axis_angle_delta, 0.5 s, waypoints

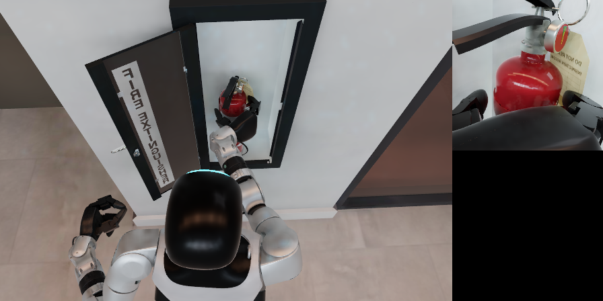R 476 -19 949, 90 41 -16, 43 -89 14, 88, tips -18 31 133, -19 134 128, -48 46 58. L 156 254 871, 40 -91 1, 91 40 3, 0, tips -1 78 122, 0 84 127, 45 45 60. Camera -153 -46 1743, 51 4 -86, 8 -100 0

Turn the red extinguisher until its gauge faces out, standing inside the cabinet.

right position: -0.9 -0.8 0.4; rotation: 0.11 0.02 0.99 15.7; gripper: 9.4; thumb: 0.0 0.1 0.0; index: 0.0 -0.1 0.0
left position: 0.0 0.0 0.0; thumb: 0.0 0.0 0.0; index: 0.0 0.0 0.0
